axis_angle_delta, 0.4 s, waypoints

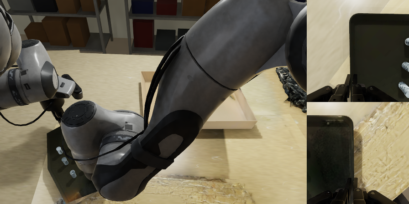R 321 167 30, 3 1 -100, -80 -59 -3, 7. L 568 345 32, -1 -1 -100, -81 -59 2, 7. Camera 14 34 706, 70 -4 -72, -6 -100 0

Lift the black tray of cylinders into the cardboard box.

right position: 2.6 0.4 4.3; rotation: 0.78 -0.58 0.22 1.9; gripper: 0.0
left position: -2.7 -1.8 2.8; rotation: -0.04 0.99 0.12 4.4; gripper: 0.0
